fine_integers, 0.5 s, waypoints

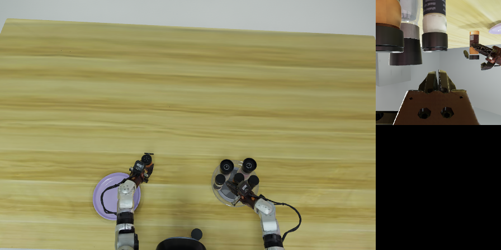R 306 -160 160, 62 71 -34, -75 66 2, 0. L 391 159 92, 83 -33 -46, 36 93 -2, 37. Camera 21 -2 1218, 44 0 -90, 5 -100 2
30563,-16023,15950,-8003,17953,5803,0,39087,15914,9158,3712,20209,-2499,3715

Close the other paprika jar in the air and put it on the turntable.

30292,-14992,15456,-8142,17968,5801,0,37221,9917,10509,5664,19763,-3685,0
